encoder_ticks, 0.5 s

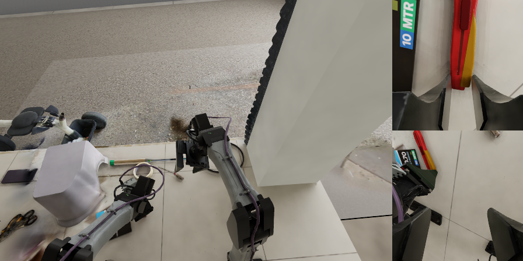R joints 15 100 100 -70 -25 15, 325 -40 211, 20 49 -85, 13 -87 -47, 74. L joints -20 80 40 -35 -19 -49, 235 154 22, 34 22 -91, 52 -85 -1, 25. Camera -42 -57 886, 64 -4 -77, -7 -100 0
2222,3185,3188,1255,1763,2218,74,1817,2955,2503,1646,1827,1487,25

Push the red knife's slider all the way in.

2356,3385,3136,1687,1527,2527,65,2095,2865,2622,1562,2126,1873,0
